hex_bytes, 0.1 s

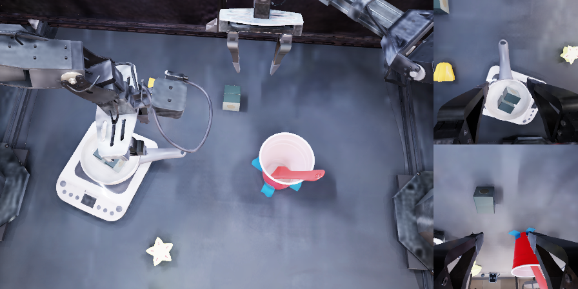R 87 640 429, -2 91 -42, 100 -1 -7, 60. L -117 608 265, 25 97 -1, 0 -1 -100, 55. Camera 761, 2 92 38, 100 -2 0

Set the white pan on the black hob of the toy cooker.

8008008008008008000187FA7FC7FE800800800145
